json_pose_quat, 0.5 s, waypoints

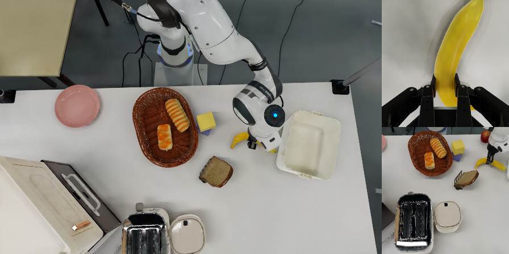R 449 363 23, 1 0 -100, 98 -20 1, 33. Camera 658 117 1150, -21 -1 -98, -4 100 0
{"arm": {"position": [0.449, 0.363, 0.023], "rotation": [0.002, 0.774, 0.633, 0.002], "gripper": 0.033}}

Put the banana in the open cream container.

{"arm": {"position": [0.450, 0.376, 0.231], "rotation": [0.001, 0.720, 0.694, -0.001], "gripper": 0.000}}
